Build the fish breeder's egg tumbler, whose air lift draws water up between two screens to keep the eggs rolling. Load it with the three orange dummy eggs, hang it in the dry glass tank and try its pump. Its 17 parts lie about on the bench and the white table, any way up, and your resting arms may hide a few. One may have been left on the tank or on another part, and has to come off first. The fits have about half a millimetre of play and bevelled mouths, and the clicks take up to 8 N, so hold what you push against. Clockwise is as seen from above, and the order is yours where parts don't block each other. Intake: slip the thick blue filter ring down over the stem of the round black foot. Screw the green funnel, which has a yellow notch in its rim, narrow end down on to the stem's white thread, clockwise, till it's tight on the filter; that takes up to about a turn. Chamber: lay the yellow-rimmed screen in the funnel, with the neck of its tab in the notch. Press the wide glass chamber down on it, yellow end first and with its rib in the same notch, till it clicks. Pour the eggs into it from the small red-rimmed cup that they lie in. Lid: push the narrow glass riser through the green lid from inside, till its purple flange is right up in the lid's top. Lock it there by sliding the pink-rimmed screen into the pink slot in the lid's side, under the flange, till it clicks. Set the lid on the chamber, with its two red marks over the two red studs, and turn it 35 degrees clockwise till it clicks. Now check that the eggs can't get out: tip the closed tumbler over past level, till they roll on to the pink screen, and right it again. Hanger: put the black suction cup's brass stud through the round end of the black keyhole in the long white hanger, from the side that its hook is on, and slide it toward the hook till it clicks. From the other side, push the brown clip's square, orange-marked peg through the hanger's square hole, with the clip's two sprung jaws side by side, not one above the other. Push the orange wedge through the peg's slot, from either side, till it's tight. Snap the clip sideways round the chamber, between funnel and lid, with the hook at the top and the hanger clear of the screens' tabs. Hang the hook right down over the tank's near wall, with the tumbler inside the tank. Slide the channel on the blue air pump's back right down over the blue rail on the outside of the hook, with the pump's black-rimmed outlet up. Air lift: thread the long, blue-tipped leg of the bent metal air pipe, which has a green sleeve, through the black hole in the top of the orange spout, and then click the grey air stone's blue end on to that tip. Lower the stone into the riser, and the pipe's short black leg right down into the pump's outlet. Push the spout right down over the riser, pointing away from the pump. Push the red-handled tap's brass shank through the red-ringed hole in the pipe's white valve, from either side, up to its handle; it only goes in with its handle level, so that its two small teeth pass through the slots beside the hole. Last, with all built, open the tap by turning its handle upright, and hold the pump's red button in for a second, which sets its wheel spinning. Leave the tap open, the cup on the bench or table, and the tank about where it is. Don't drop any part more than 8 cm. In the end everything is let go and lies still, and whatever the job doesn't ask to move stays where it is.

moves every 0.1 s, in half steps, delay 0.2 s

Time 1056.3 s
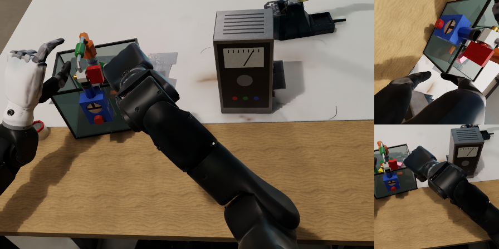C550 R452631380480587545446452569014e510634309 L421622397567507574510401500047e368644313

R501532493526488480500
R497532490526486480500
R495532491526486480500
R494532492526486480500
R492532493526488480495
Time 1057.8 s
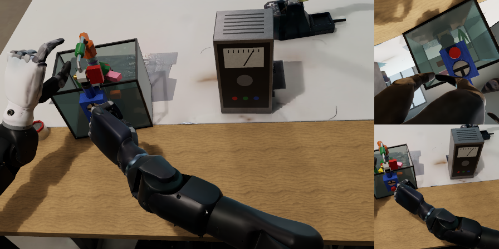C550 R441649376490541590408461507000e516643300 L421622397567507574510401500047e368644313

R478518496508494494500
R481512499510496493500
R481508499510496493500
R480508497508494494500
R483506498508494494500e481510490
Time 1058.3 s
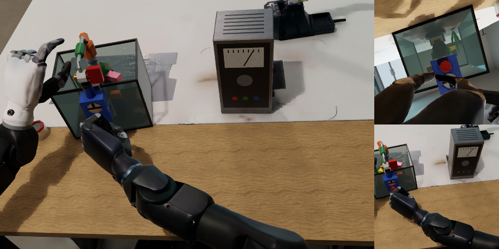C550 R435653375487532594405469498000e511645299 L421622397567507574510401500047e368644313

R484506499508496494500e480512488
R483510498504498495500
R486510496504496495500
R492504497
hold
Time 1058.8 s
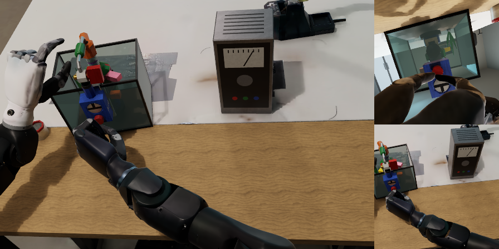C550 R432654375485527595404473493000e508646298 L421622397567507574510401500047e368644313

hold
hold
hold
hold
hold
L502492499497500504500
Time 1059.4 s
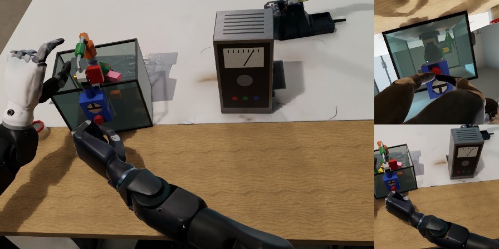C550 R432654375485526595404474492000e507646298 L421622397567507574510401500047e367644313

L503482501495502507500
L505464497491504514493
L506452499487504518493
L509444495484506522489
L512442496484506524491
L513446495484506524489
